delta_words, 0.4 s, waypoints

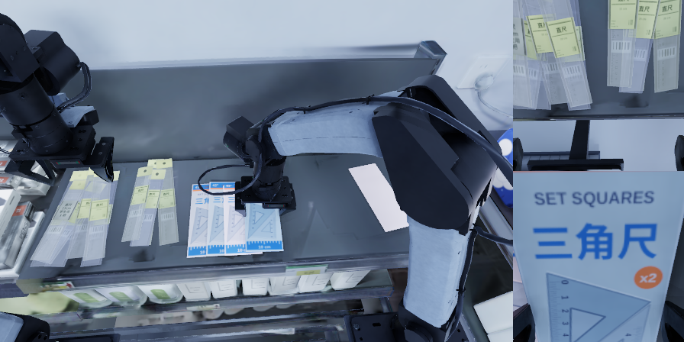R 27 566 329, -4 100 -2, 100 4 5, 81. L -302 402 298, 0 100 -2, 100 0 7, 97. Camera 588, 2 79 62, 100 -2 0

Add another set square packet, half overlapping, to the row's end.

R left 7 down 4 away 4 tipaway 1 ccw 1 tipleft 2 close 5 L tipaway 0 open 1
